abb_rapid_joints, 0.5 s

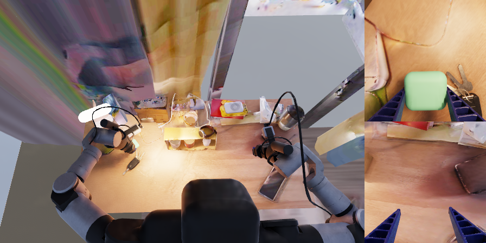R joints -9 -70 8 -127 -54 70 -59, 375 -319 178, 49 9 -87, 18 -98 0, 65. L joints -47 62 -53 -71 85 55 128, 439 313 51, 19 -25 -95, -80 -60 0, 53. Camera 67 40 1239, 39 1 -92, -2 -100 -2
T_ROB_R: MoveAbsJ [-8.5,-69.7,8.3,-126.8,-53.6,70.4,-58.8], vmax, fine, tool0;
T_ROB_R: g_MoveTo 65.5;
T_ROB_L: MoveAbsJ [-46.7,61.6,-52.8,-71.3,84.8,55.3,128.5], vmax, fine, tool0;
T_ROB_L: g_MoveTo 53.4;

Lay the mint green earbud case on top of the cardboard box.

T_ROB_R: g_MoveTo 65.2;
T_ROB_L: MoveAbsJ [-48.8,65.9,-52.1,-79.4,84.5,59.2,119.5], vmax, fine, tool0;
T_ROB_L: g_MoveTo 11.9;
